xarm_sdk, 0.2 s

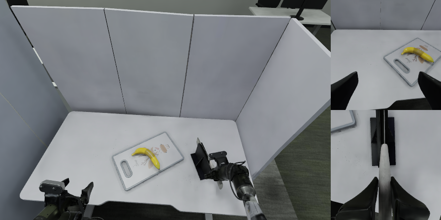R 246 -294 132, 34 9 -94, 29 -96 2, 18. L 111 272 241, 86 -11 -50, -8 -99 8, 100. Camera -96 -65 929, 67 4 -74, 8 -100 2
right.set_servo_cartesian([246.4, -293.9, 131.6, 179.0, -20.6, 17.5])
right.set_gripper_position(153)
left.set_servo_cartesian([111.4, 271.9, 240.8, 170.7, -59.3, 3.6])
left.set_gripper_position(850)

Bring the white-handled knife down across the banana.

right.set_servo_cartesian([243.1, -294.0, 142.3, 178.9, -19.6, 18.1])
right.set_gripper_position(0)
